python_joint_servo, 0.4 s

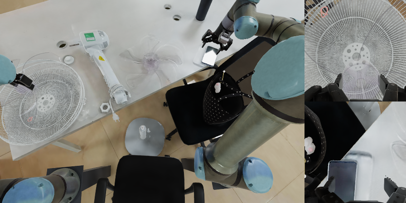R joints 73 -66 93 -116 -83 9, 637 -406 103, 1 13 -99, 42 90 12, 87. L joints 89 -96 116 -111 -90 14, 424 506 182, 0 0 -100, 26 97 0, 66. Camera 92 2 767, 35 -7 -93, -9 -100 4
right.servo_j([1.278, -1.144, 1.618, -2.025, -1.456, 0.155])
right.gripper.move(0.087)
left.servo_j([1.545, -1.681, 2.033, -1.929, -1.578, 0.247])
left.gripper.move(0.066)

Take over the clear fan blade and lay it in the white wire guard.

right.servo_j([1.265, -1.005, 1.589, -2.166, -1.586, 0.217])
right.gripper.move(0.088)
left.servo_j([1.641, -1.653, 2.085, -2.009, -1.578, 0.361])
left.gripper.move(0.025)
